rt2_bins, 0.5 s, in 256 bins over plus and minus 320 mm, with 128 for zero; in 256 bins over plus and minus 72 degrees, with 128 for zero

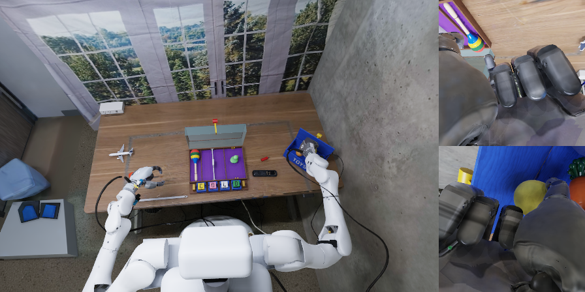R 578 -544 122, 29 -76 -58, -93 -36 0, 51, tips -49 -138 243, -47 -201 243, -15 -141 140, 8 -146 132, 23 -149 128. L 384 281 190, 15 -40 -90, 94 35 0, 40, tips -65 136 233, -64 184 233, -27 144 136, -6 144 133, 13 147 129. Camera -112 -8 1353, 51 0 -86, 0 -100 0

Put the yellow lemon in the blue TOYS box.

0 131 127 105 128 128 128 240 128 128 128 128 128 128 128 128 128 128 128 128 128 128 128 128 128 128 128 128 128 139 128 128 128 128 128 128 128 128 128 128 128 128 128 128 128
